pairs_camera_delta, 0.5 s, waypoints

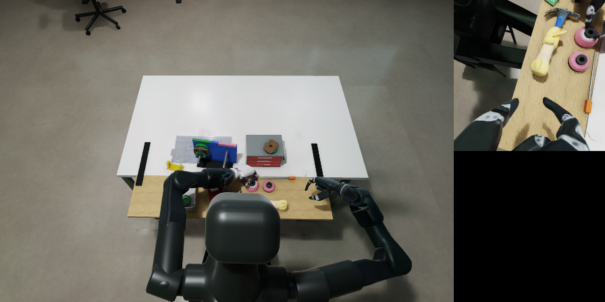R 354 185 1156, -47 59 65, -25 -80 54, 32, tips 8 91 174, 9 142 189, -5 90 119, -23 94 124, -42 95 121. L 126 158 1341, 26 69 67, 66 -64 40, 28, tips -14 110 164, -14 163 173, 1 110 113, 22 112 112, 38 116 113. Camera 1257, -1 -53 -85

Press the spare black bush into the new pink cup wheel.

R: position x=+0 y=+0 z=+0 grip=+6 thumb thumb_x=+0 thumb_y=+1 thumb_z=+0 index index_x=+0 index_y=+0 index_z=+0 little little_x=+0 little_y=+0 little_z=+0 | L: position x=-1 y=-4 z=-2 rotation rx=+0.2 ry=-0.4 rz=-0.5 grip=-19 little little_x=+0 little_y=+0 little_z=+0
